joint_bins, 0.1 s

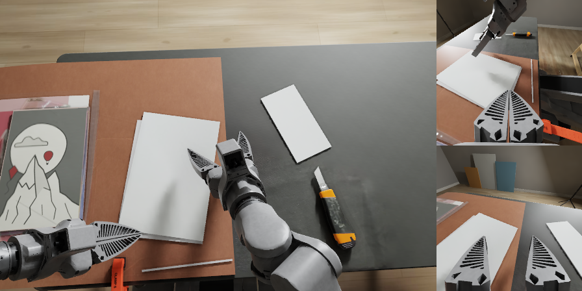R joints -48 -8 -29 -88 44 -66 -26, 472 13 53, 70 26 -67, 35 -94 1, 118. L joints 56 69 32 -106 -30 34 -61, 260 184 53, 20 -62 -76, -95 -31 0, 0. Base. Camera 230 13 785, 31 -1 -95, 2 -100 2

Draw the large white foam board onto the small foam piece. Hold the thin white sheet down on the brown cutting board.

127 133 125 128 133 129 118 255 128 126 129 128 128 129 129 0 128 128 128
